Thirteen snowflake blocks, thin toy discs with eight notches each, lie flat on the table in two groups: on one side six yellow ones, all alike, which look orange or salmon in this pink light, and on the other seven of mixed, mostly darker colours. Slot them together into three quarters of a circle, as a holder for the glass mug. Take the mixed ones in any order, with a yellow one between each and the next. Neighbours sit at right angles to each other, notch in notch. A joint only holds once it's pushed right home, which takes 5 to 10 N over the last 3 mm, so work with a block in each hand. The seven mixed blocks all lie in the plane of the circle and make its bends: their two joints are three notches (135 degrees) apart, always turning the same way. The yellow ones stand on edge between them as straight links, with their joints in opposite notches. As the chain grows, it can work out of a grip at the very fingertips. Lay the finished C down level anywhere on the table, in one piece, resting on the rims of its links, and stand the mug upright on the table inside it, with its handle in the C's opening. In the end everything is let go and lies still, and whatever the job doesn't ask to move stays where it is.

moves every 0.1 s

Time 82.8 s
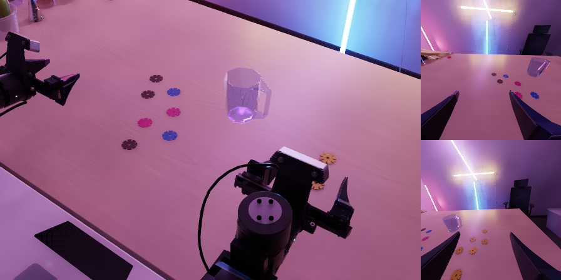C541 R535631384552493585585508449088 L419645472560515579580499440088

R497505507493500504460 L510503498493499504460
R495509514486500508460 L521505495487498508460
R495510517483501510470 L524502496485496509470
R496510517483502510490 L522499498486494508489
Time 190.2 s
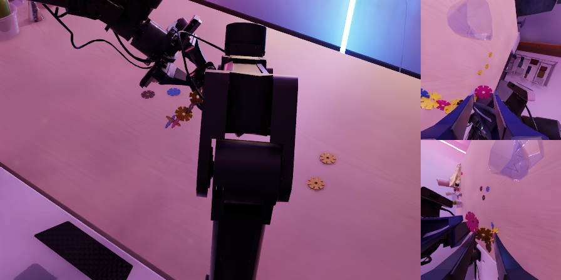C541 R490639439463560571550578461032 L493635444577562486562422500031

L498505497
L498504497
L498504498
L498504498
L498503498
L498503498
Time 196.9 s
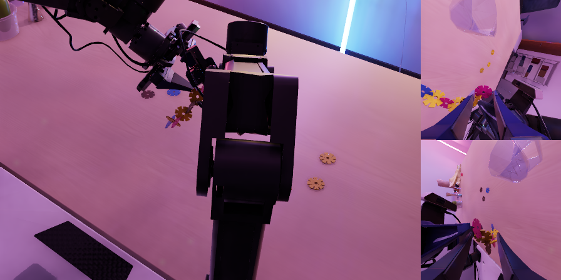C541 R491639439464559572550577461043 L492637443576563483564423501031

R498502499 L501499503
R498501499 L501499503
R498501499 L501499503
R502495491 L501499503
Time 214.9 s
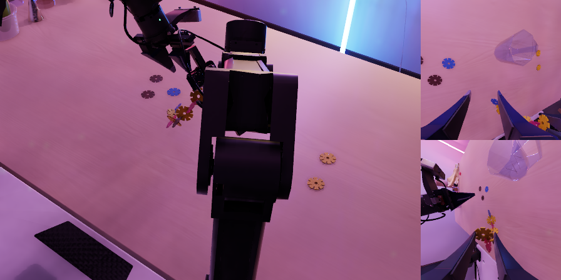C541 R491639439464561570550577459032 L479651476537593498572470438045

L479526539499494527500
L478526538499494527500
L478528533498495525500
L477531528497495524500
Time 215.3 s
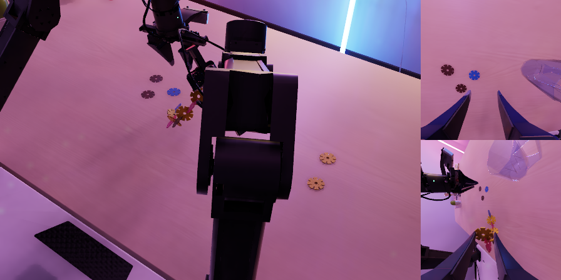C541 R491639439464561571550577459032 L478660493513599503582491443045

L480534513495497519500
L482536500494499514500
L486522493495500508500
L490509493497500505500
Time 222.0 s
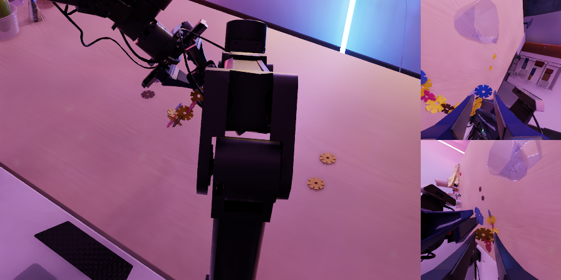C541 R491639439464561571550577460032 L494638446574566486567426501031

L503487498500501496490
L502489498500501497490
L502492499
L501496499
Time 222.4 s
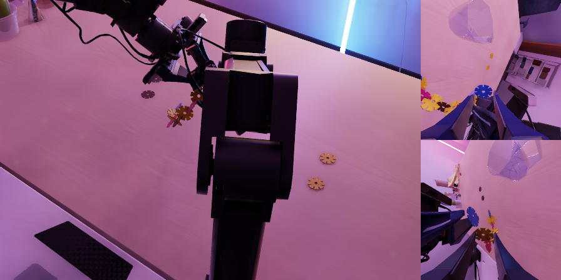C541 R491639439464561571550577460032 L495636446575564485565424501031

hold
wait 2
L499501498
L498501497499501499490
L497502496
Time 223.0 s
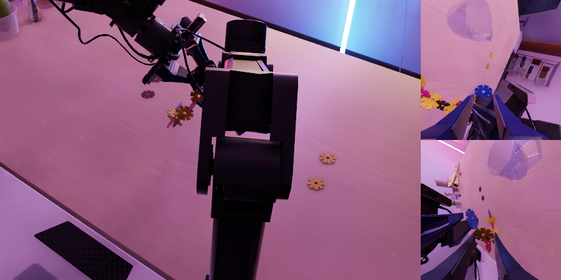C541 R491639439464561571550577460032 L494635445576563484564423500031

L497503497
L498503498
L498503498
L498504497
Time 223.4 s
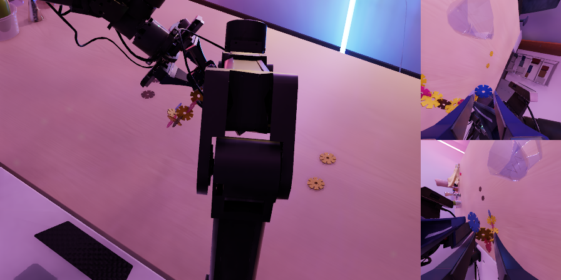C541 R491639439464561571550577460032 L494636444576563484564423501031

L497504497
L497504497
L499502500
L499502500
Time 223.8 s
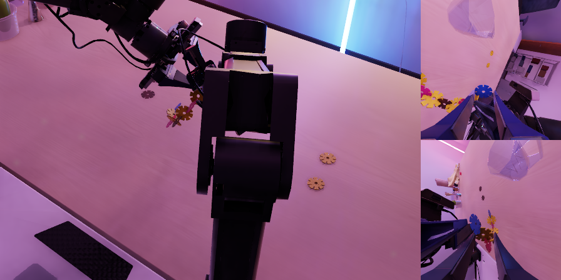C541 R491639439463561571550577460032 L493636444576563484564423500031

L499502500
L499502500
L499502500
L499502500
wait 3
R502496503501501500490 L498504496499500501490
R505493506502501499490 L495508493499501502490
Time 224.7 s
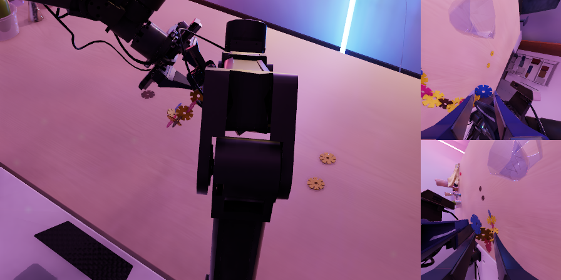C541 R491639439464561570550577459032 L493637444576563485563423501031

R507489509504502499490 L494511491498502504490
R508485511506502498490 L492514488496503506490
R507486510506502499490 L493514488496503506490
R507486510507502499490 L493513488496503506490
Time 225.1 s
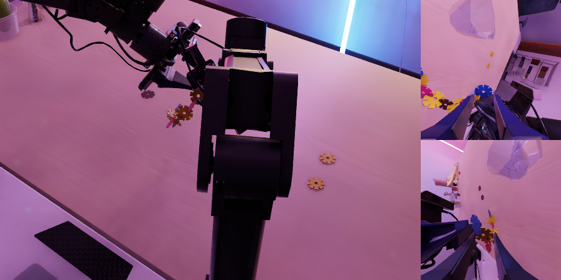C541 R491639439463562569550576459032 L493637444577563486563423500031

R507486510507502499490 L493513488496503506490
R506486510507502498490 L492513488496503505490
R506486510507502498490 L492513488495503505490
R506486510507502498490 L493513489495503506490
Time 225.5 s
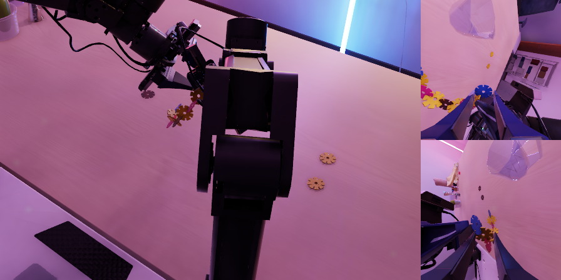C541 R491639439463562570550576459032 L493637443577562486563422500031

R506487510507502499490 L493512489496503505490
R506487510506502499490 L494511489496503505490
R505488509506502499490 L494510490496503504490
R504489508505502499490 L494511490496503505490
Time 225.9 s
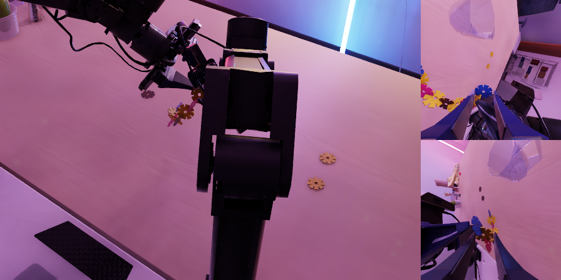C541 R491639440464561570550577459032 L493637444577562486563422500031

R504489508505502499490 L494511489496503505490
R504491507504501499490 L493511489496504505490
R503491506504501499490 L493512489496504505490
R503491506504501499490 L493512488496504505490
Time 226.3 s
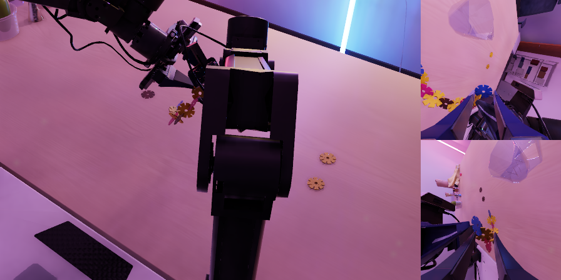C541 R491638440464561571550577460032 L493636444577562487563422500031

R503492506504501499490 L493513488496504505490
R503492506504501499490 L493513488496504505490
R495505496499499501490 L500500498498502501490
R487518486493497502490 L506487508501500496490
R487519485493497502490 L506488508501500496490
R489520483491497502490 L506490506501500496490
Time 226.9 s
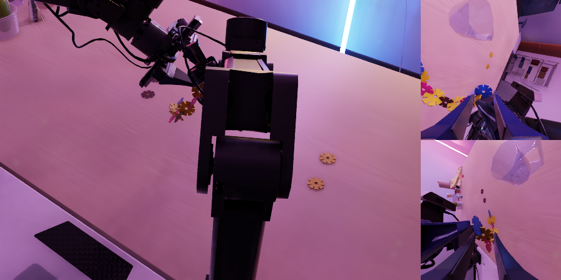C541 R492638441465559573550577462032 L493636445577563486563423501031

R489520483490497503490 L506490506502499496490
R489519483490496503490 L505490506502499496490
R490518484491497503490 L505492504502500496490
R491516485491497503490 L504493503501500497490
R492514487493497502490 L503496501
R494511489494498502490 L502499500500501499490
R495509490494498502490 L501500498
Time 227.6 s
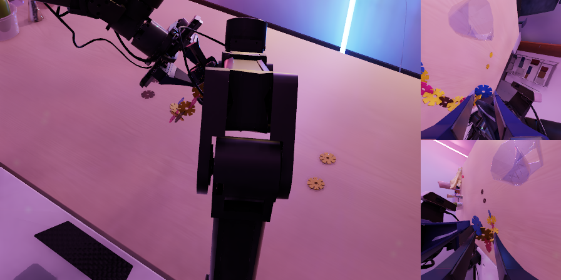C541 R492638441466559573550577462032 L493636445577563486563423501031

R495508492495498502490 L499502497499501500490
R494507492495498502490 L499502496
R494506493495498502490 L498502496
R494506493495498502490 L498502496
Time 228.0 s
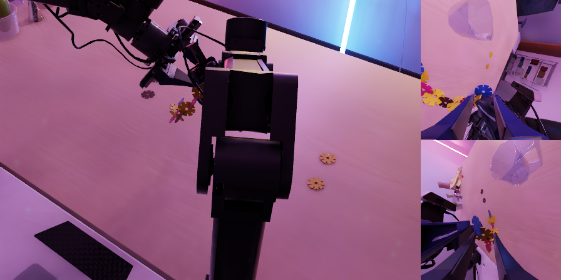C541 R492638441466559573550577461032 L493636444577562486563422501031

R494507493496498502490 L498503496
R494508493496498502490 L499503496
R494507494496498502490 L499503496
R495507494496498502490 L499503496
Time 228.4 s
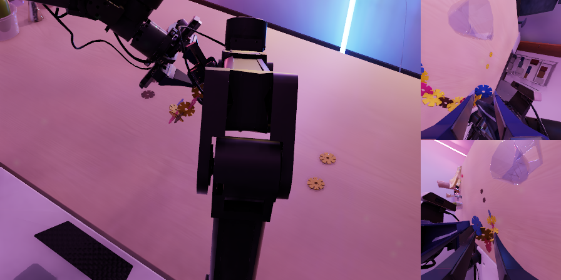C541 R491638440465560572550577461032 L493636444577562485563422501031

R496506495497498501490 L499502497
R497505496497499501490 L499501498
R498504497
R499503498
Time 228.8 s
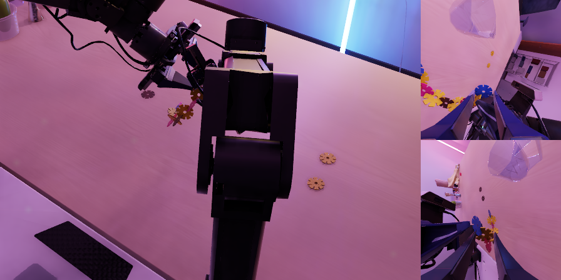C541 R491639439464561571550577459032 L493637443576563484564423501031

R499502499
R500502499
L501498501
L501498501
L501498501
L501498501
L501498501
R500501499500500500514 L501498501
R500501499500500500514
R500501499500500500513
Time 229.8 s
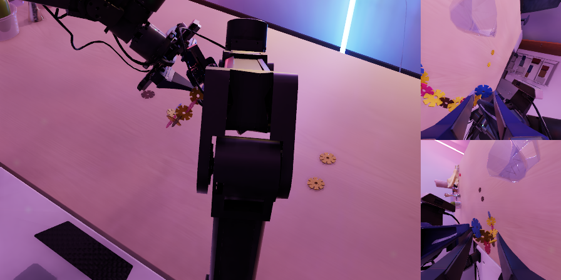C541 R492639440465561571550576459042 L492637443576563483564423501031

R498500499 L502499502
R498500499 L502499502
R497500499 L502499502
R498500499 L502499502
R502493492 L501499502
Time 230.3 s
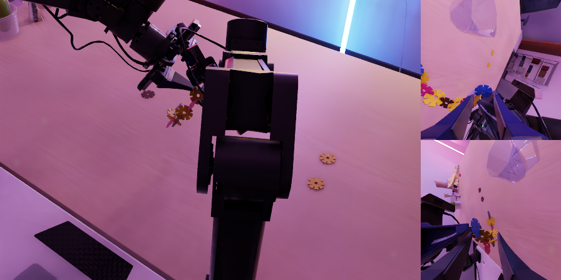C541 R492639439465561571550577459044 L493637443576563483564423501031

R505487484 L501499502
R518493479494499498500 L501499502
R528505478488500495500 L500500503
R538520479481500492500 L497502501507504499490
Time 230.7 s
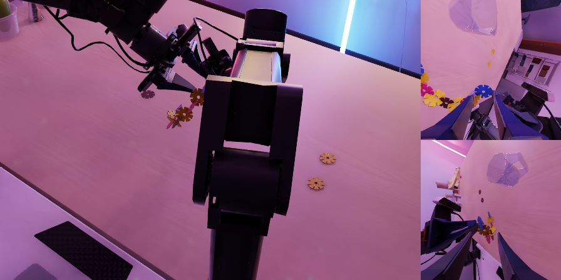C541 R500634435467564570552574457045 L492638442575563483564424500031

R541530478476500491500 L496502499513508497490
R541536477473499491500 L496501497517511495490
R540535475473499491500 L498497498518512494490
R540534475473499491500 L498497498519513494490
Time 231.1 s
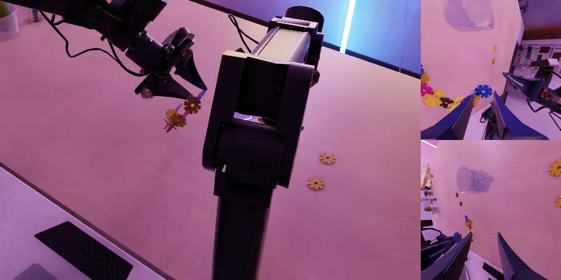C541 R516642432477582552559555440045 L490641440574565482561424477031

R540533474473500491500 L497498498519512494490
R540531473473500491500 L497499498519512494490
R540529473473500491500 L498499498519512494490
R540529472473499492500 L498498498519513493490
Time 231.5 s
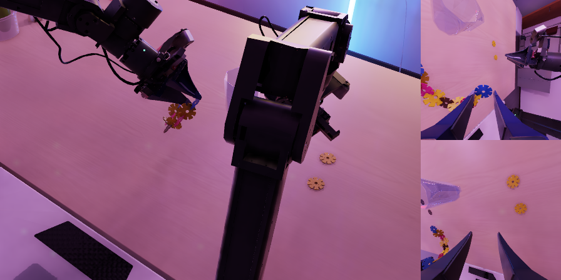C541 R533651428489595530563530428045 L488643437574565482551429452031

R539529471473499492500 L497498498518513493490
R535531472475499493500 L497498498518512493490
R530532474477500494500 L498498497518512494490
R516535478483500498500 L501496500513508495490
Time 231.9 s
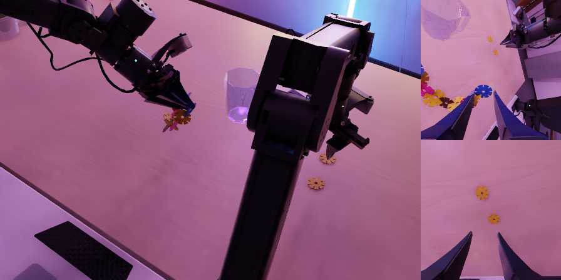C541 R547662423499600508564507423045 L485644434574565482538437432031

R504535482488499500500 L502494503507503496490
R497523486492499502500 L503494505503499497490
R496512487494499502500 L503494505502498497490
R496505487494499502500 L503494505502498497490
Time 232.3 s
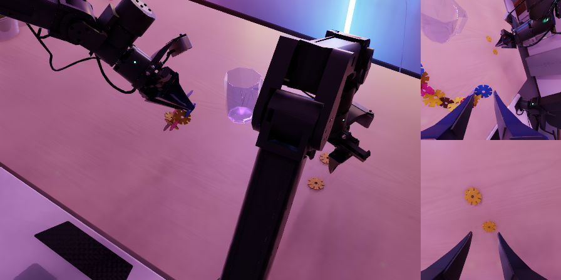C541 R548668423500600505564504423045 L485644435574565482536439430031

R496504486494499502500 L503494504502499497490
R495502486494499502500 L502495503
R495502486494500502500 L501497502
R496502489495500501500 L501498501
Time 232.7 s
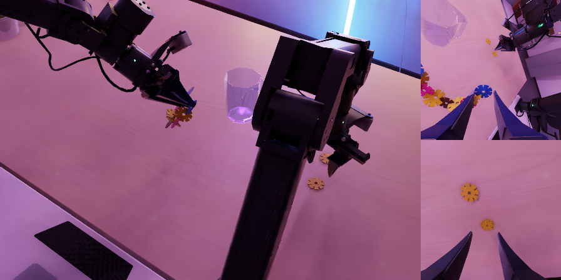C541 R547669421499600502564503424045 L486643435576563484536439429031

R498501493497500501500
R499500496
R499500498
hold
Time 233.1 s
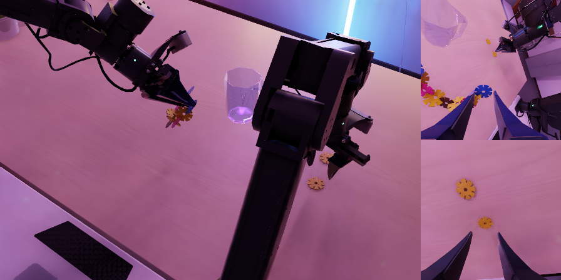C541 R547669419498600500564501423045 L486643435576563484535439429031

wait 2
R500509500
R500519499
R500519501
R502514502
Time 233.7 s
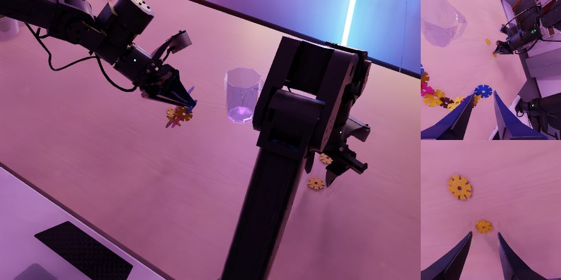C541 R547674419498600500564501424045 L486643435576563484535439429031

R502510502
R501510502
R501511502
R500511501
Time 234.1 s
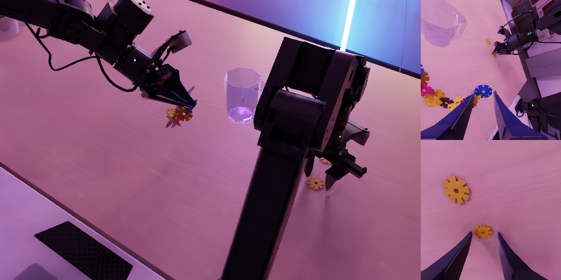C541 R547676419498600500564501423045 L486643435576563484535439429031

R500508501
R501505501
R501504501
R501504502
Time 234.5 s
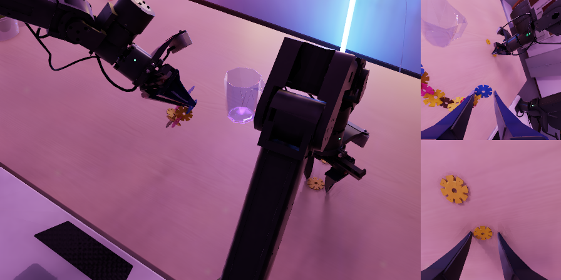C541 R547677419498600500564501423045 L486643435576563484535439429031

R501504502500500500460
R501504501500500500460
R500504501500500500468
R500503501500500500469
R500503501500500500469
R500503501500500500469
R500490501
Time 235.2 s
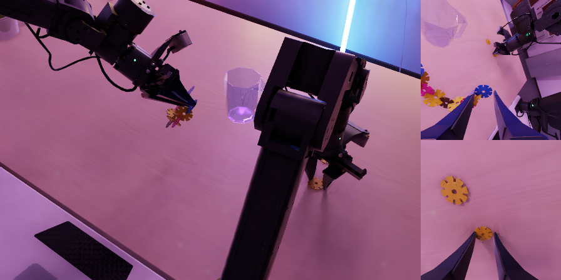C541 R547677419498600500564501424031 L486643435576563484535439429031

R499477501
R488466505506499503490
R477460508511499505490
R467461513517499508490
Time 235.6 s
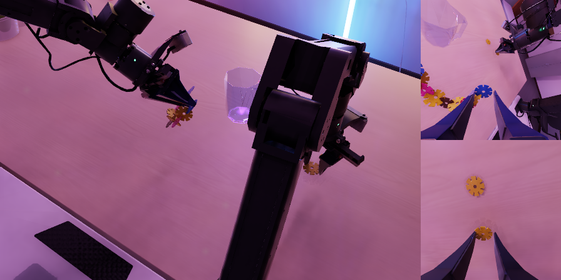C541 R542667421495599509565510425031 L486643435576563484535439429031

R463466515519500509490
R462467517520500509490
R463466519521500509490
R463465519522500510490
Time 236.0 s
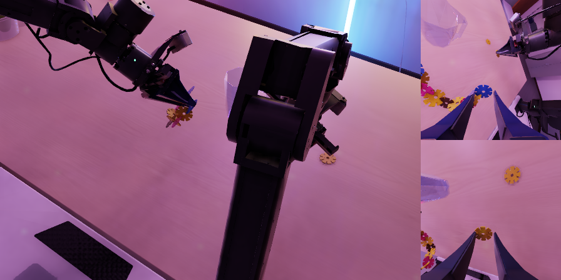C541 R529656427483593532563535431031 L486643435576563484535439429031

R463466518522500510490
R462465519522500510490
R462464519522500509490
R463464519521500509490
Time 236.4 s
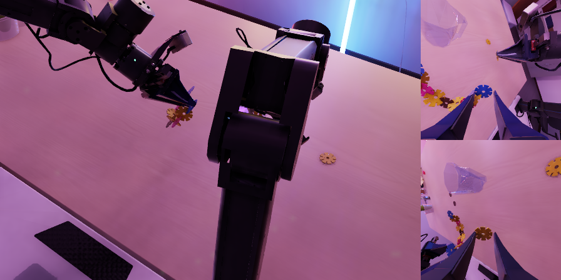C541 R515646432473580554559558443031 L486643435576563484535439429031

R464464519521500509490
R466466518517500508490
R468467517514500506490
R471474515511500505490
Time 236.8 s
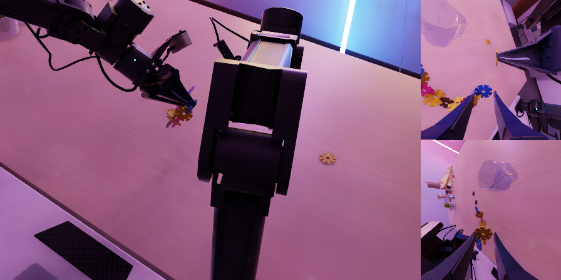C541 R502637439467566567553572456031 L486643435576563484535439429031

R476481512508500504490
R484487509506501502490
R488494507504501501490
R491500506503501500490
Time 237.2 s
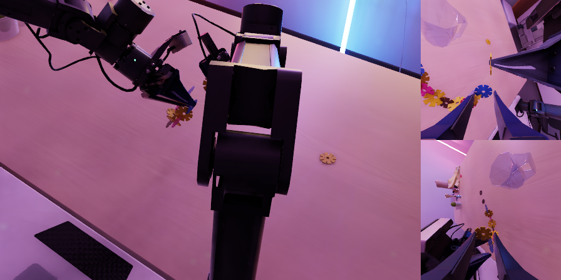C541 R496635441465562570551576459031 L486643435576563484535439429031

R493501506503501500490
R494502505
R496499504
R497498501
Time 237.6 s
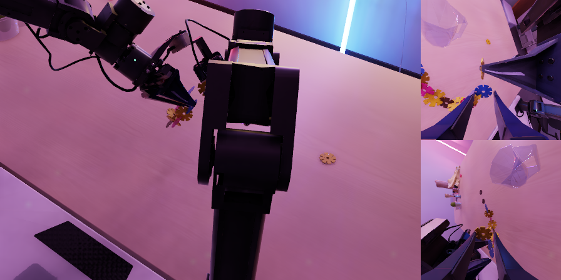C541 R494637442465561571551576460031 L486643435576563484535439429031

R497498499
R495499497
R495497497
R497494499
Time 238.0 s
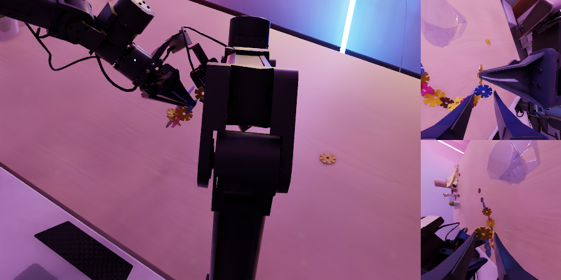C541 R492639441465562570551575459031 L486643435576563484535439429031

R499493501
R500492502
R500492501
R500492501
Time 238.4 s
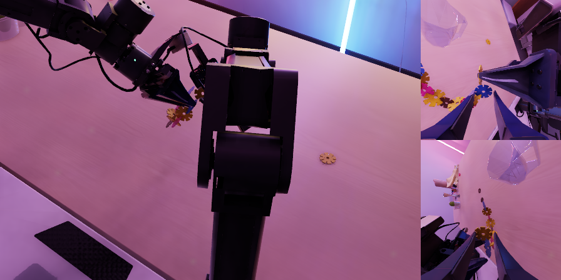C541 R492639441465562571551576459031 L486643435576563484535439429031

R500492501
R500494501
R500496501
R500497501
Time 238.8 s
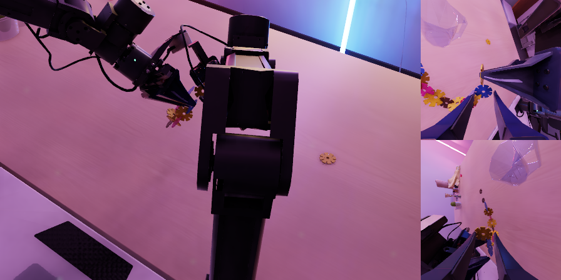C541 R492638441465561572551576460031 L486643435576563484535439429031

R500498501
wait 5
R498500499500499501490
R497501498501499503490
R496501497501499503490
R497503496
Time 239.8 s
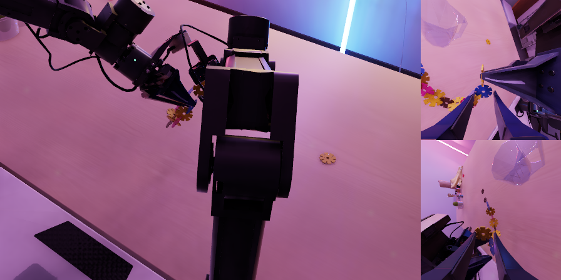C541 R492637441464559573550578462031 L486643435576563484535439429031

R497505495
R496505495
R496505496
R496505496
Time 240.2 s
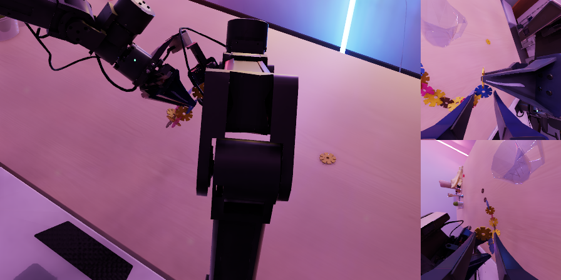C541 R491638440464558573550578462031 L486643435576563484535439429031

R497505496
R497505496
R497505496
R497505496
R497505496
R497505496
